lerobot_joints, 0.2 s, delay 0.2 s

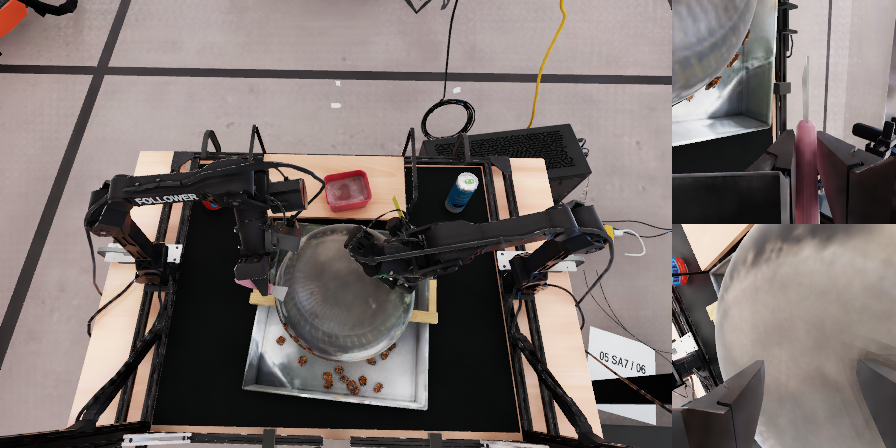R joints 11 94 85 -53 20 121, -17 -55 206, 26 51 -82, -35 -74 -57, 50. L joints 6 97 98 -85 49 -2, -97 135 271, -74 -15 -65, -66 -1 75, 10. Camera -294 -9 1026, 40 2 -91, 3 -100 -1
{"right_j1.pos": 10.7, "right_j2.pos": 94.0, "right_j3.pos": 85.0, "right_j4.pos": -52.7, "right_j5.pos": 20.5, "right_j6.pos": 121.5, "right_grip.pos": 62, "left_j1.pos": 6.2, "left_j2.pos": 96.8, "left_j3.pos": 97.9, "left_j4.pos": -85.1, "left_j5.pos": 49.1, "left_j6.pos": -1.6, "left_grip.pos": 12}

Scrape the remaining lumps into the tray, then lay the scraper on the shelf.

{"right_j1.pos": 10.5, "right_j2.pos": 94.6, "right_j3.pos": 85.3, "right_j4.pos": -53.3, "right_j5.pos": 20.0, "right_j6.pos": 121.4, "right_grip.pos": 63, "left_j1.pos": 7.2, "left_j2.pos": 97.8, "left_j3.pos": 98.7, "left_j4.pos": -84.3, "left_j5.pos": 48.6, "left_j6.pos": -5.2, "left_grip.pos": 0}
